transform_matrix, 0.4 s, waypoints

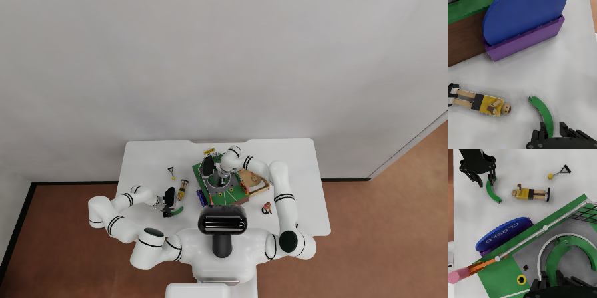R 369 28 163, 1 21 -98, 100 -8 0, 16. L 249 291 48, 1 -21 -98, -100 0 -1, 26. Camera -129 -25 1441, 48 2 -88, -1 -100 -2
right matrix: 0.075 0.997 0.012 0.369 0.976 -0.076 0.206 0.028 0.206 -0.003 -0.979 0.163; gripper: 0.016
left matrix: -0.003 -1.000 0.007 0.249 -0.977 0.001 -0.213 0.291 0.213 -0.007 -0.977 0.048; gripper: 0.026

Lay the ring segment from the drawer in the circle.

right matrix: 0.059 0.998 0.008 0.369 0.977 -0.059 0.206 0.031 0.206 -0.004 -0.979 0.148; gripper: 0.001
left matrix: -0.003 -1.000 0.007 0.249 -0.977 0.002 -0.213 0.291 0.213 -0.007 -0.977 0.049; gripper: 0.025
